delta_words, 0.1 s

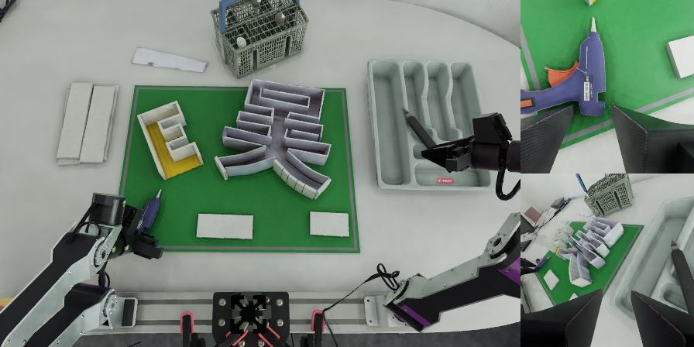R 364 691 311, -61 70 37, 77 42 47, 35. L -268 837 163, 9 95 29, 95 1 -33, 43. Camera 861, 1 94 35, 100 -1 0

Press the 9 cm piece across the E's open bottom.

R right 0 tipaway 0 open 1 L right 0 tipaway 0 open 1
